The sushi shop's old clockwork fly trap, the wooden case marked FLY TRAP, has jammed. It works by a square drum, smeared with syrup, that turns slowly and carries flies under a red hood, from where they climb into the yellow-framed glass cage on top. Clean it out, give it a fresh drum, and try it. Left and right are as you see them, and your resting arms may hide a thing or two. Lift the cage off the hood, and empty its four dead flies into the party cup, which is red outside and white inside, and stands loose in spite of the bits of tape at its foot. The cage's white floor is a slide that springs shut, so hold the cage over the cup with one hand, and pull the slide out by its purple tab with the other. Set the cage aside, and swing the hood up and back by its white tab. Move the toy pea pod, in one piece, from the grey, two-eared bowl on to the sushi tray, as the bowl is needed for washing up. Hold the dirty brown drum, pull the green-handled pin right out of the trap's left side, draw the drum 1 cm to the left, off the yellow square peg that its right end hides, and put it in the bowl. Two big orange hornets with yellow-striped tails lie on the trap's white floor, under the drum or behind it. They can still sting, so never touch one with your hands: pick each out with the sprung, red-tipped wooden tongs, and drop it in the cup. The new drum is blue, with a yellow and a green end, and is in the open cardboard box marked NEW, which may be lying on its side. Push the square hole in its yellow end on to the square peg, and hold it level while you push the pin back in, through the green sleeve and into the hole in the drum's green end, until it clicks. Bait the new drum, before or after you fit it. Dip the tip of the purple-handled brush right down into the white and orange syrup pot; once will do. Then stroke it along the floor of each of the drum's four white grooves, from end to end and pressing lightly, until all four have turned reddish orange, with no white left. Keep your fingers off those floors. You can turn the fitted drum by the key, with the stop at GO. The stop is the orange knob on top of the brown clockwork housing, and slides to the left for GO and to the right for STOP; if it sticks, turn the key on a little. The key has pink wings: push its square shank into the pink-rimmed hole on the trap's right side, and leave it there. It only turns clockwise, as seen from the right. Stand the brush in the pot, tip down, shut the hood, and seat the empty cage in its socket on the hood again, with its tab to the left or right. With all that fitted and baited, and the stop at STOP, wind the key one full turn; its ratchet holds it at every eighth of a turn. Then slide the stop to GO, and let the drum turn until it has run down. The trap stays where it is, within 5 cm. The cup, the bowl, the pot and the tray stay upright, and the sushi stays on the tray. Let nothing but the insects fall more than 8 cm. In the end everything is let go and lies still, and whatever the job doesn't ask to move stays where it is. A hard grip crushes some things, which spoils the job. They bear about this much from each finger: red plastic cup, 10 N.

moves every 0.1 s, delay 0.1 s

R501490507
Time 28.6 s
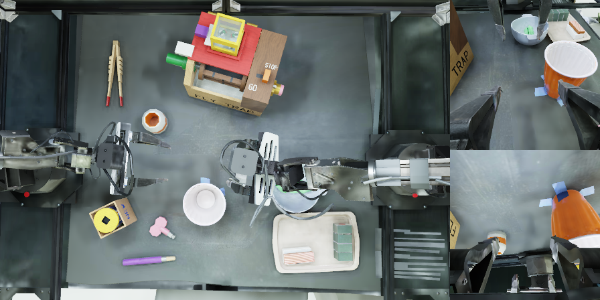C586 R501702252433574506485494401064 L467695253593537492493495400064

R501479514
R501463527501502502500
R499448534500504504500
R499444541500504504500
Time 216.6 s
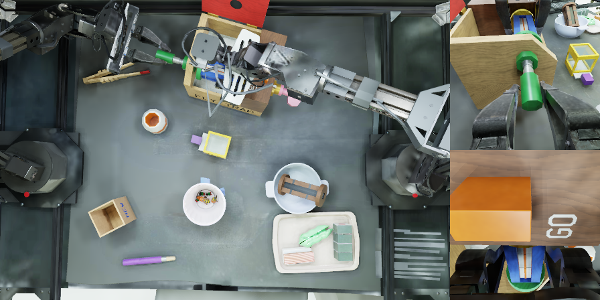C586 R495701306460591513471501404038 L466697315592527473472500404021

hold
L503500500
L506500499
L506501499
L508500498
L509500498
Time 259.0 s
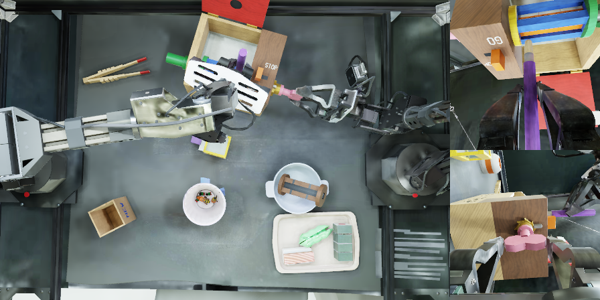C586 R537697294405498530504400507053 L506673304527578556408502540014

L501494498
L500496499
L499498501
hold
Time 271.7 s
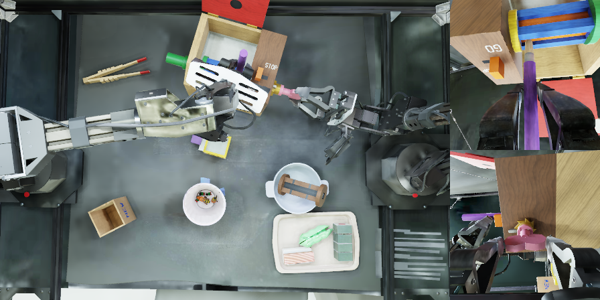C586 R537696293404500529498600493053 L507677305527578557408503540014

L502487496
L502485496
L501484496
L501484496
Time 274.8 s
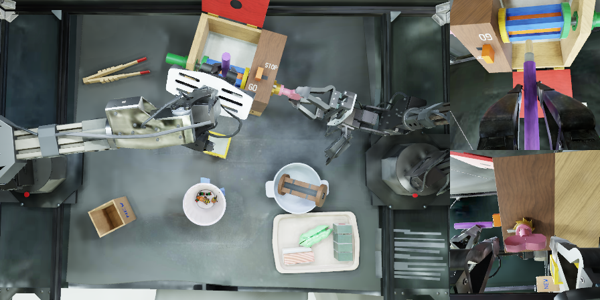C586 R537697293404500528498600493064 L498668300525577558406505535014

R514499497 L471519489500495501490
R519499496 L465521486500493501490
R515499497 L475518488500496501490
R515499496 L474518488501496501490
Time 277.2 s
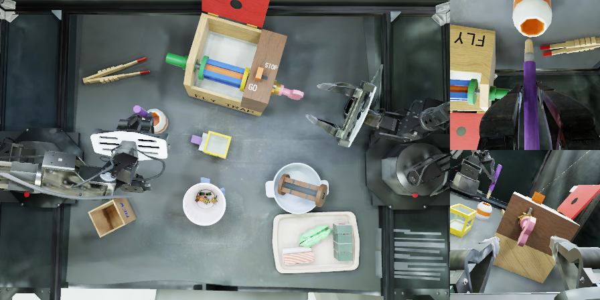C586 R548697290405499530526449582064 L454692282510576564401507507014

R500500501561500482500 L499505501
R500499502562500482500 L498503501
R500498502562500483500
R500498503563500483500
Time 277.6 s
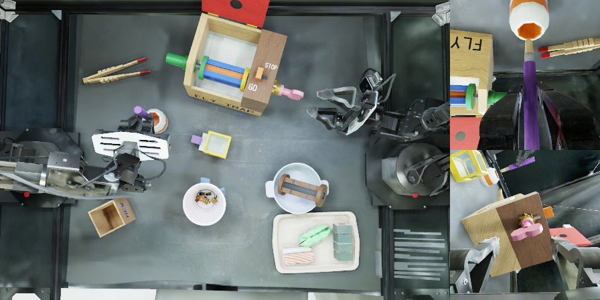C586 R548698290404499529504401513064 L453694282508576564400505507014

R500498503563500483500
R500497503563501483500
R500498503563501483500
R500498502562500482500
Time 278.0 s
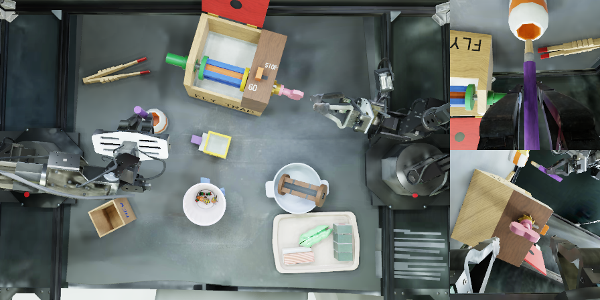C586 R548697290404499529485416447064 L453694282508577564400505507014

R500498501562500482500
R501489498540499485500
R502481494516498487500
R502473492504497485500
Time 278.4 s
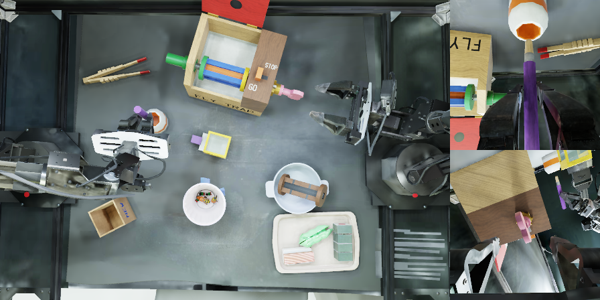C586 R548693290404502527473467409064 L453694282508577564400505507014

R501470492501498481500
R499469495503498478500
R495466498504497478500
R491467501505496478500
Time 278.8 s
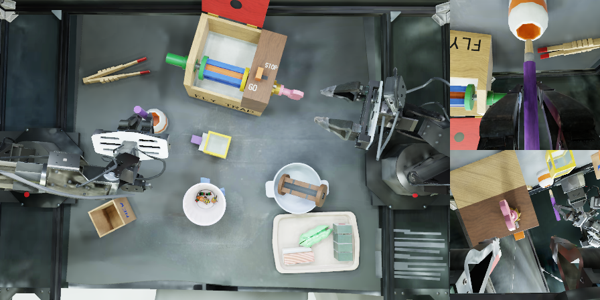C586 R548684285406526522470468410064 L453694282508577564400505507014

R488467503505496478500
R484470504505496479500
R482472505506495479500
R478475507506495479500
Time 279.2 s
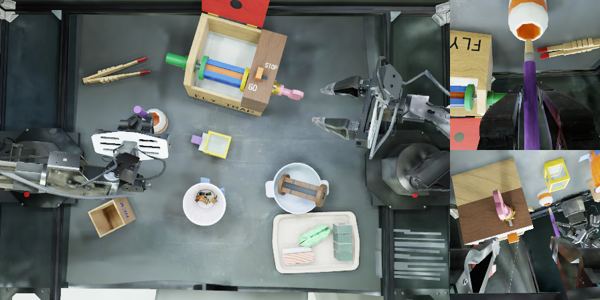C586 R545677284416551518466475409064 L453694282508577564400505507014

R475478509505495479500
R470481509504495480500
R468483511503495480500
R464487511503494480500
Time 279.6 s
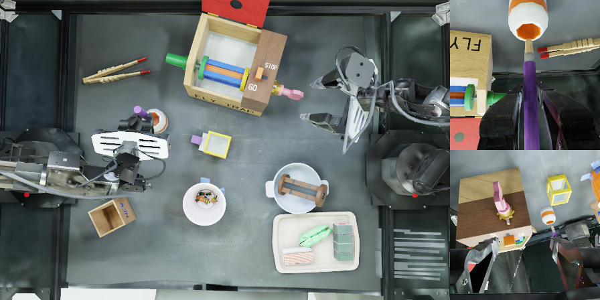C586 R538674286430570514464483408064 L453694282508577564400505507014

R461490512502495481500
R458493512502495481500
R456496513501495482500
R467494509501496489500
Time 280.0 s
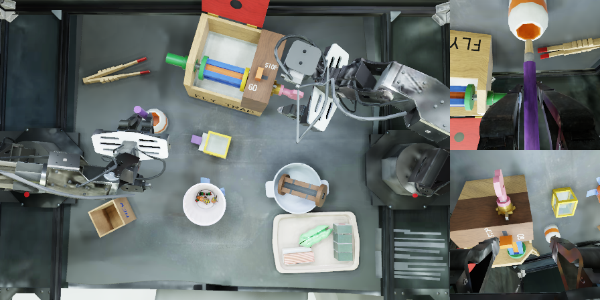C586 R527674289450586510465491407064 L453694282508577564400505507014

R469495508501497492500
R469495508501498493500
R467496507501497492500
R472494505501497495500
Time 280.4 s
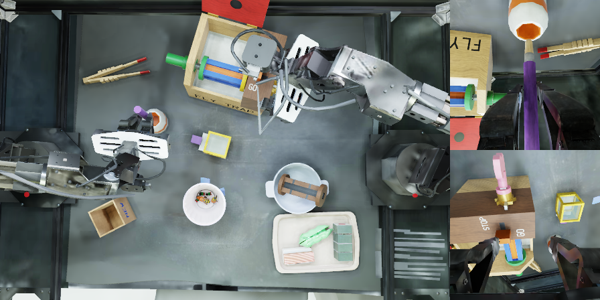C586 R518676292465593507467495406064 L453694282508577564400505507014

R476495504501498497500
R479493504502498499500
R481493504502498500500
R483492503502498501500
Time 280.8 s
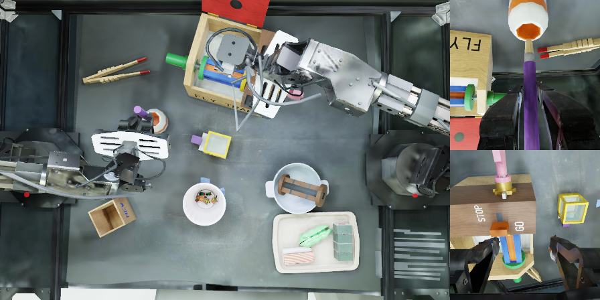C586 R513678294473596506468497405064 L453694282508577564400505507014

R484492502501499501500
R484492501501499501500
R484492502501499501500
R485491501
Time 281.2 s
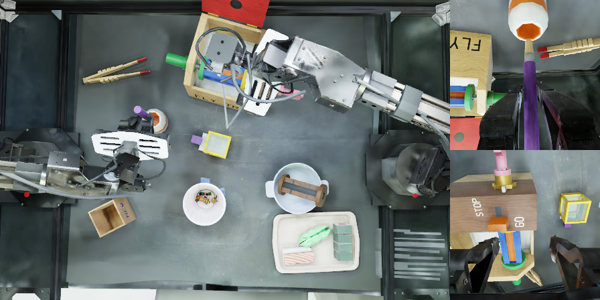C586 R510680294476597506468498405064 L453694282508577564400505507014

R488490501502499503500
R490488500502499504500
R491488500502498504500
R492488500502499504500
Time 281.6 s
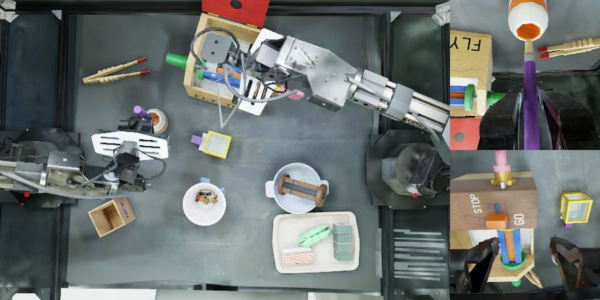C586 R508680295478597506468498405064 L453694282508577564400505507014

R492488500502499504500
R493491499501499503500
R496493500
R498495500
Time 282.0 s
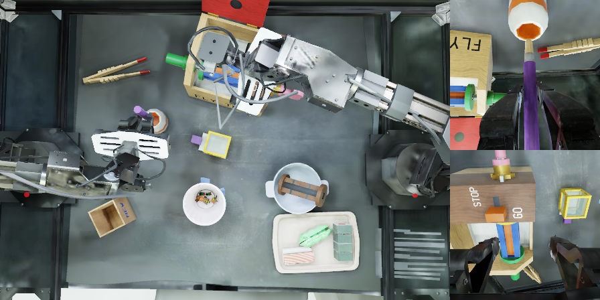C586 R507678295476597507469499405064 L453694282508577564400505507014

R499498500
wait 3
R500505500 L500508500
R500511500 L500516500
R501516499 L500524500
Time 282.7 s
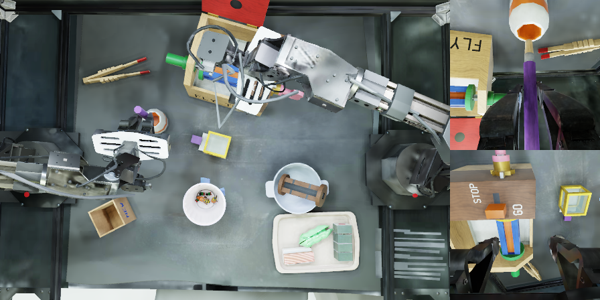C586 R506678295474596507469499405064 L453695282508577564400505507014

R503519499 L500527500
R503517499 L499528500
R503515499 L499528501
R504512499 L498519501
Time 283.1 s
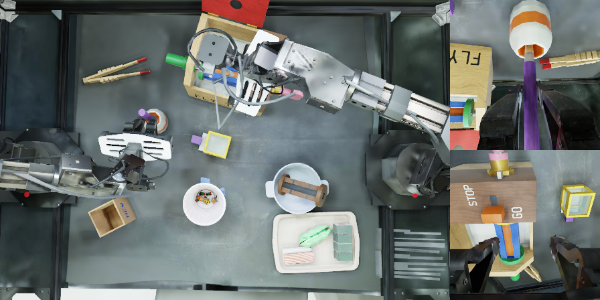C586 R505682295473596507469499405064 L454703282509577564400506507014

R504510499 L498511501
R508508497 L498505500
R513507495 L498503500
R517505495 L498503500
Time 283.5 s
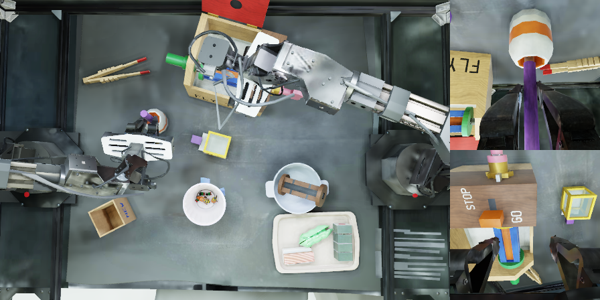C586 R506684295474596507469499405064 L454706282509577564400506507014

R518502495 L498502500
R518502495 L499502500
R518502496
R519503496
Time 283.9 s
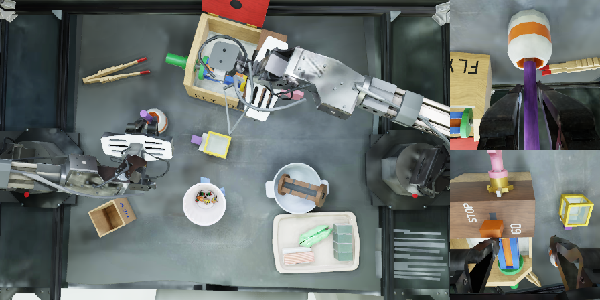C586 R511684293473596507469499405064 L453707282508577564400505507014

R520503497
R515504498
R511505500
R510506500
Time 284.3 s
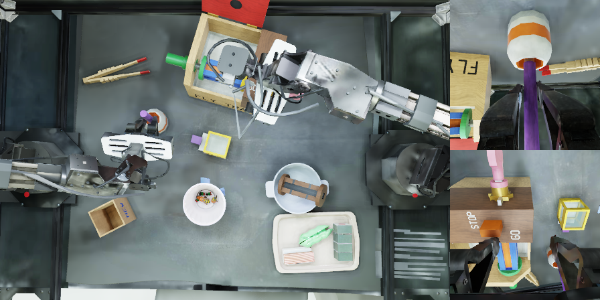C586 R513683292472596508471499404064 L453707282508577564400505507014

R510506501
R503506502499501497500
R496507504499501497500
R494499505499501497500
R494494505
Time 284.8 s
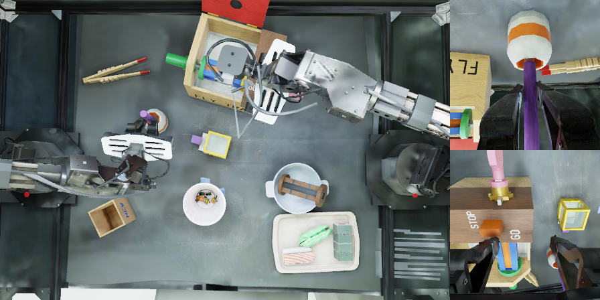C586 R513683292473596507471499404064 L453707282508577564400505507014

R496492504
R498493503
R500495502
R501496502
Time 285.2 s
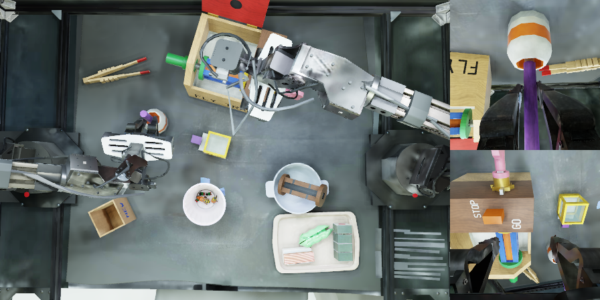C586 R511678293473596507471499404064 L453707282508577564400505507014

R501496502
R501496502
R501496502
R502499502
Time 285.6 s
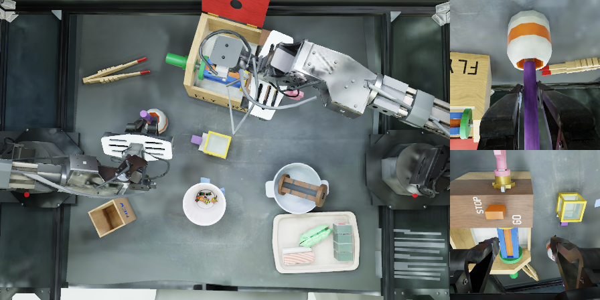C586 R511675293473596507471499404064 L453707282508577564400505507014

R501502502
R501504502
R501504502
R501504502
R501505502
R501504502
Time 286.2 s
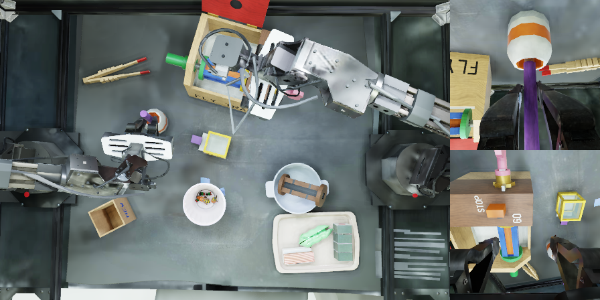C586 R511675293474596507471499404064 L453707282508577564400505507014

R501503502
R501501502
hold
hold
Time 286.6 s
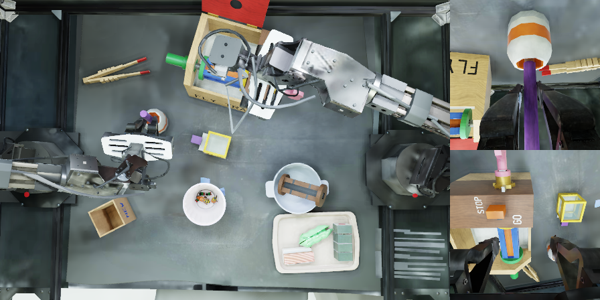C586 R511676293475596507470499405064 L453707282508577564400505507014

hold
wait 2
R497494491500500502500 L500500501501501500527
R493490482500500503500 L500500500500500499527
R488495470501499505500 L499500500500500500520
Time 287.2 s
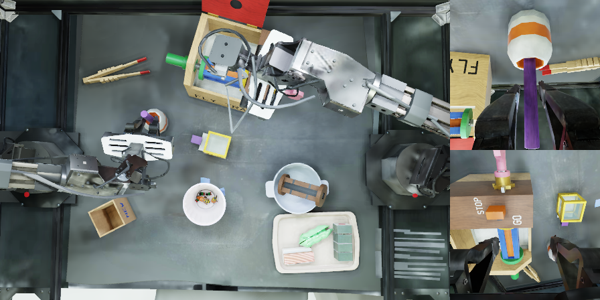C586 R511676292475596507469499405064 L453707282508576564400505507027

R485501461502498507500
R487506461503498507500
R491516467502498505500 L498494495
R493525471502498504500 L498488490
